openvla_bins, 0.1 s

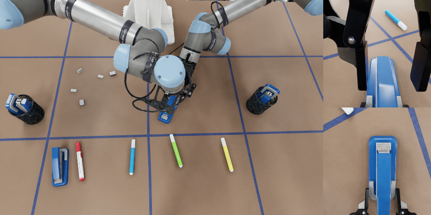R 51 -65 815, 11 9 99, -91 -38 13, 45. L 51 -38 893, -33 87 36, -91 -40 14, 57. Camera 807, 5 -42 -91

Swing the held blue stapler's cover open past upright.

128 131 135 122 126 128 105 128 128 128 128 128 128 51
